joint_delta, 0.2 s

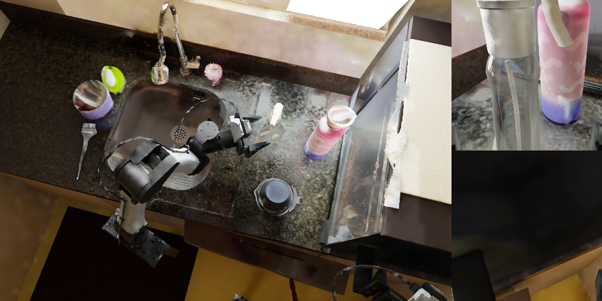R joints -52 70 75 -53 -41 -33, 272 -402 298, 82 0 -57, -3 -100 -4, 98. L joints -8 113 46 65 32 3, 474 75 146, 77 -64 -4, -64 -77 -2, 83. Camera 79 -62 1118, 27 19 -94, 56 -83 0

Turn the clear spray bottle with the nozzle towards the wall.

L486535544472467491499
